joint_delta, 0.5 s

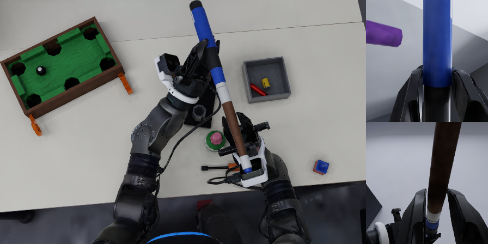R joints -21 -22 11 26 -17 -83 -23, 260 -108 254, 34 37 87, 14 -93 34, 18. L joints -53 -13 9 42 -106 39 -20, 400 -84 257, 61 -54 58, -8 69 72, 27. Camera 75 -3 946, 26 -3 -96, -10 -100 0

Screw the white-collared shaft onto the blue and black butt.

R499497502496500505494518 L499503499504499505500473
